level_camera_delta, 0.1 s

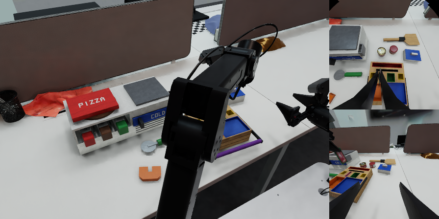R 405 480 606, -55 9 83, 83 3 55, 88. L 146 444 627, -27 70 67, 92 -2 39, 4. Camera 631, 0 65 76, 100 0 0

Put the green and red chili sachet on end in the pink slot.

L512542493501502499496
